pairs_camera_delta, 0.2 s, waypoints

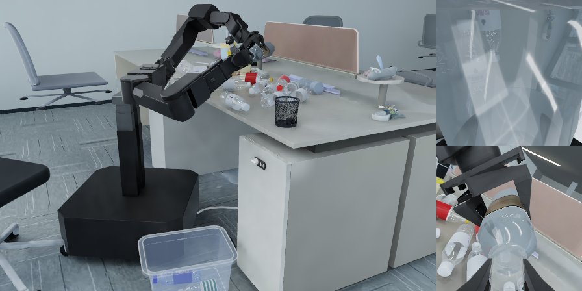R 134 -384 1718, 54 -37 76, 73 -25 -64, 26. L 193 -413 1792, 64 74 -19, 50 -59 -63, 54. Camera 1189, 0 -94 -34

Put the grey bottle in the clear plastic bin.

R: position x=+0 y=+0 z=+0 grip=-10 | L: position x=+0 y=+0 z=+0 grip=-9
